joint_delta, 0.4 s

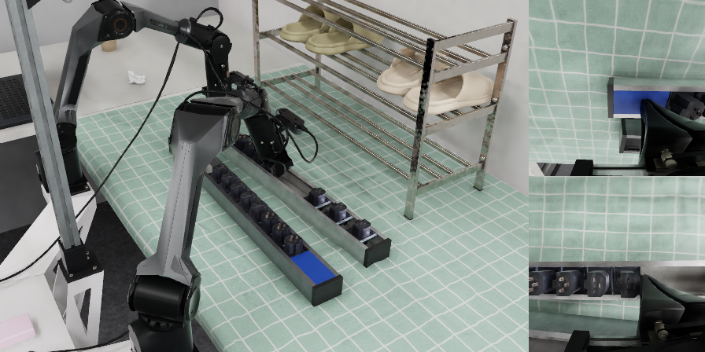R joints 43 131 -104 -16 50 48, 413 26 47, 36 6 -93, 7 -100 -4, 0. L joints -2 115 -84 0 60 -8, 398 281 55, 2 1 -100, 6 -100 -1, 0. Camera -214 -938 777, 44 72 -54, 85 -52 0

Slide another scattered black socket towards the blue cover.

R446421538572537397500 L499524522499499497500
